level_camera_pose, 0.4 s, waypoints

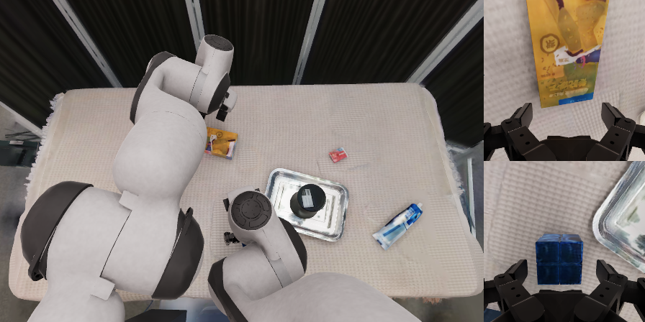R 17 784 87, 2 100 -1, 95 -2 31, 85. L -160 790 427, -31 94 -17, -25 -25 -93, 84. Camera 854, -1 93 36, 100 1 0
R504696272502600499595498531085 L460697357469594483475475407084

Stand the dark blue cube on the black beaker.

R503703273500600500595500530085 L460698357469594483474475407085
